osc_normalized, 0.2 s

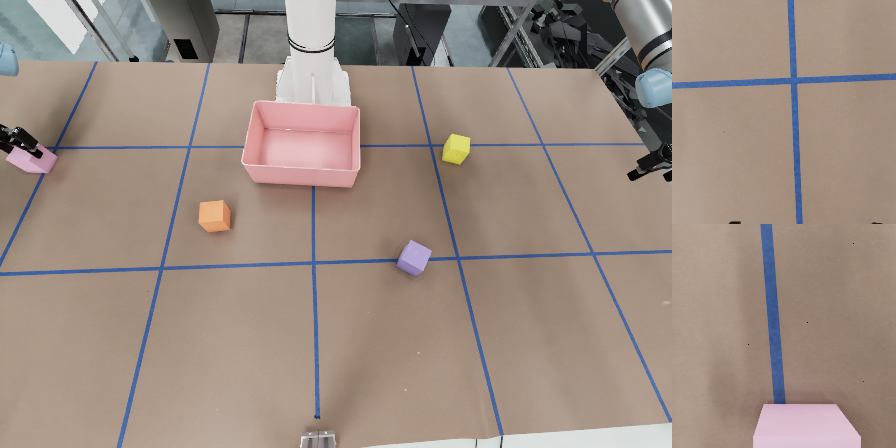R 261 -814 48, 0 -1 -100, -8 -100 1, 62. L 476 798 197, -1 2 -100, -4 -100 -2, 87. Camera 801 8 698, -41 7 -91, 5 100 5

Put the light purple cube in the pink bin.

[0.003, 0.002, 0.016, 0.000, 0.000, 0.000, 0.52, 0.000, 0.000, 0.000, 0.000, 0.000, 0.000, -0.99]
